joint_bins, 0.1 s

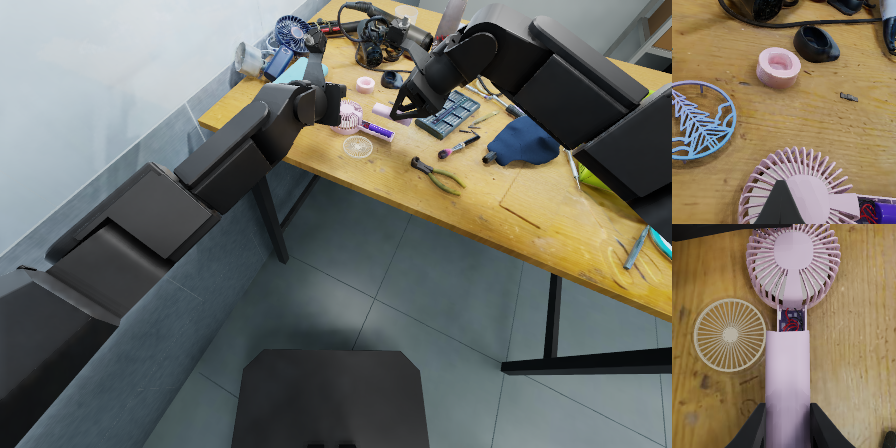R joints -60 31 58 -79 -65 23 69, 649 -96 79, 24 45 -86, 89 -47 0, 22. L joints 40 -15 -46 83 47 18 -39, 703 16 54, 73 -49 -47, -44 -87 22, 0. Torso joints 60. Base. Camera 217 29 409, 49 -3 -87, 1 -100 4

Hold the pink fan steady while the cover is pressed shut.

128 126 129 130 130 128 127 0 128 128 128 127 128 127 130 0 128 128 128 128
